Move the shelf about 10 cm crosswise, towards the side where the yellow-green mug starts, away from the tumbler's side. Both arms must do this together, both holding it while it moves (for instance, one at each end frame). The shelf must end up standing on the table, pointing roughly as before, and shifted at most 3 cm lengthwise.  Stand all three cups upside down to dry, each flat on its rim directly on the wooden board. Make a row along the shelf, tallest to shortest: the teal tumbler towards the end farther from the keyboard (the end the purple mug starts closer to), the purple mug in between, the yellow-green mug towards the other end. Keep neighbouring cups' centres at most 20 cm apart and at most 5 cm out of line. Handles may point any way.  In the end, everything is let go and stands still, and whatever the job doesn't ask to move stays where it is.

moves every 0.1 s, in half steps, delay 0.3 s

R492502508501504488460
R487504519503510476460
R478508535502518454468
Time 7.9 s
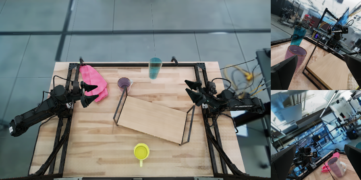C565 R566693345416466543521552583081 L449717346595502530528456415081

R470512547501522438487
R467514558497522430500
R467516562493522428500
R469518563487518431500
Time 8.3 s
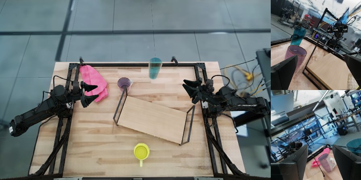C565 R563694349415484550539544581039 L449717346595502530528456415081

R471518563483516433500
R473522567477516435500
R469522563473512437500
R473524569469512443500
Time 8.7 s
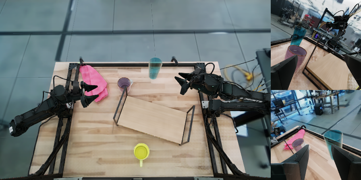C565 R557697362426528561567522571037 L449717346595502530528456415081

R473526569466512447500
R475528571464512454500
R475528571462510458500
R477528571460510466500
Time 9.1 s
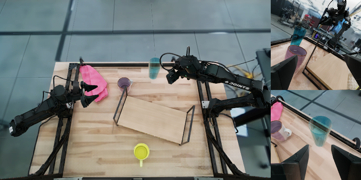C565 R550702375452567557578503562037 L449717346595502530528456415081

R477530569461510472500
R481528563465510480500
R483526559469508485500
R488518543478506491500
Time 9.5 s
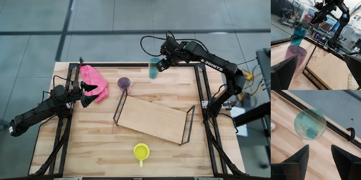C565 R545708390478590538582496556037 L449717346595502530528456415081

R491514530486504497500
R497508514494502498500
R498504504
hold
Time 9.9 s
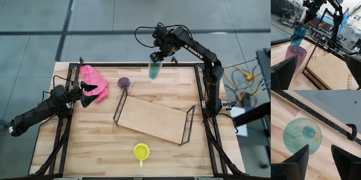C565 R542713400489597521585498552037 L449717346595502530528456415081

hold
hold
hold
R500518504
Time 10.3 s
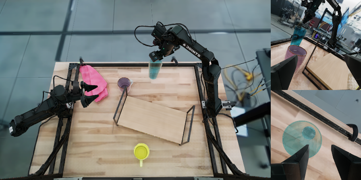C565 R542713401490598520585499552037 L449717346595502530528456415081

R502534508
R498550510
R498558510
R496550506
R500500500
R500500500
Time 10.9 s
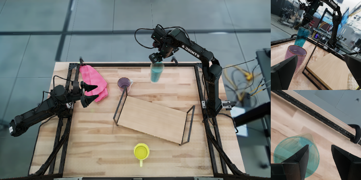C565 R542722403489597520586499552036 L449717346595502530528456415081

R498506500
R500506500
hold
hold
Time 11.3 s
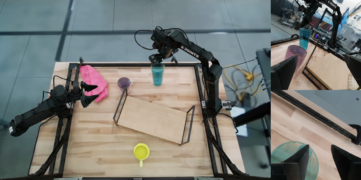C565 R542723403490598520586498552036 L449717346595502530528456415081

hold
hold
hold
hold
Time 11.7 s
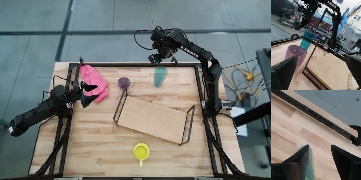C565 R542723404490598520586498552036 L449717346595502530528456415081

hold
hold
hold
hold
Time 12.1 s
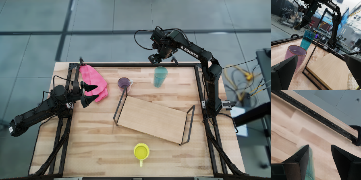C565 R542723403490598520586498552036 L449717346595502530528456415081

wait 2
R504478494504496504500
R509456488506492508500
R518452457504478504500
R527460429500466498500
R529476427498466494500
R525484439496472494500
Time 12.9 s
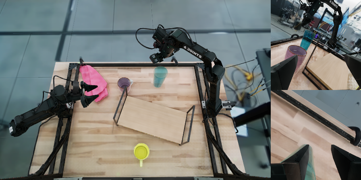C565 R543718401486597522583499556036 L449717346595502530528456415081

R515494467498486496500
R504498490
hold
hold
